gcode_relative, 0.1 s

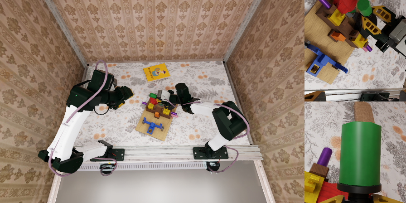R 318 -6 141, 35 85 -39, 90 -20 38, 18. L 199 149 338, 38 -51 -77, 28 -73 62, 53. Camera -169 16 958, 49 2 -87, -1 -100 -3

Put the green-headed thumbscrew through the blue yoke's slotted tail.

T1 G91 G1 X-8.6 Y7.7 Z5.7 A2.0 B-1.2 C1.4 S0.0
T2 G91 G1 X2.5 Y-2.8 Z-4.2 A0.1 B0.3 C0.1 S54.1
